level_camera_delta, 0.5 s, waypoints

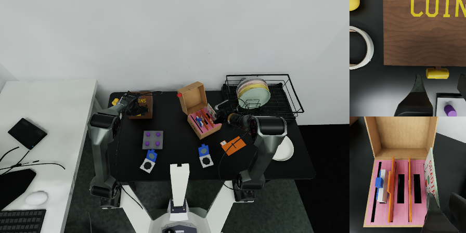R 234 942 573, -33 72 61, 88 0 48, 21. L -226 980 602, -1 97 25, 100 0 2, 51. Camera 1078, -1 86 51, 100 1 0

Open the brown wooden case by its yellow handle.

R500500500500500500501 L498519506501500500499
